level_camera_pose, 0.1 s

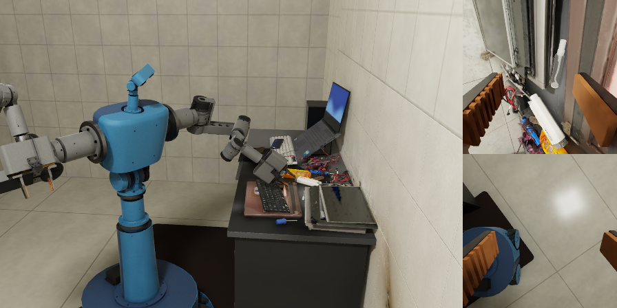R -568 513 1094, 28 93 -25, -67 0 -74, 68. L 261 736 1681, 81 59 -1, -58 80 11, 46. Base. Head 36 52. Camera 834, 0 34 94, 100 0 0
R358628524528593475433500426068 L565684670581559499442580511046 B500500500 E500500

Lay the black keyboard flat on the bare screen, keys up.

L558686667585552502448585514046 E499500
